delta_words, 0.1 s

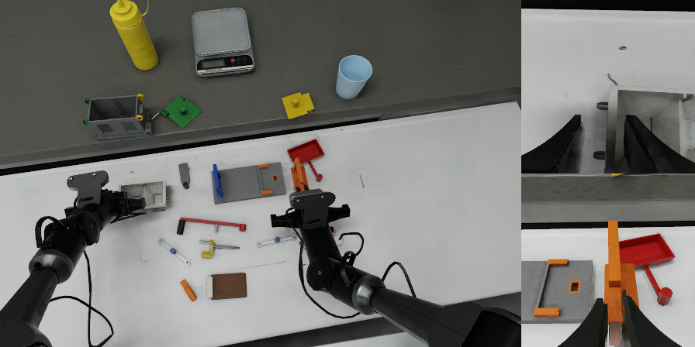R 92 704 246, -12 51 85, 99 0 14, 8. L -331 742 246, -7 83 55, 99 0 13, 26. Camera 794, 0 92 38, 100 0 0

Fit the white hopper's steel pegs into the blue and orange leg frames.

R close 8 L right 2 up 5 away 3 tipaway 1 cw 1 open 1
